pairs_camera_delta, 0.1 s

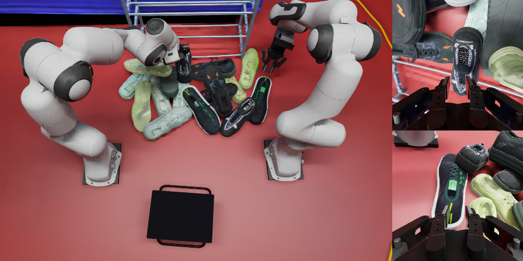R 371 -319 1358, -32 83 46, -95 -30 -12, 28. L -77 -366 1278, 23 5 97, -95 22 21, 28. Camera 1293, 1 -32 -95

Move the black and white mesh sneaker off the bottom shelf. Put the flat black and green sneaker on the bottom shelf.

R: position x=-5 y=-6 z=+7 rotation rx=-0.8 ry=+0.2 rz=+1.1 | L: position x=+11 y=-1 z=+3 rotation rx=+1.0 ry=+0.9 rz=+1.9 grip=+1
